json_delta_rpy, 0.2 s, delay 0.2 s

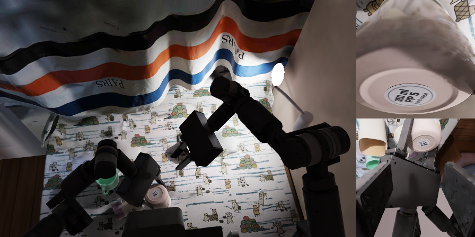R 339 -63 272, -29 63 -72, -96 -23 18, 41. L 274 24 126, -28 -39 -88, 85 -53 -3, 84. Camera -46 -44 1233, 49 -3 -87, -11 -99 -2

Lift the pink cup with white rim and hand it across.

{"right": {"grip": 0.46}, "left": {"position": {"x": -3.3, "y": -10.5, "z": 32.8}, "rotation": {"roll": -16.7, "pitch": 8.8, "yaw": 0.6}, "grip": 0.50}}
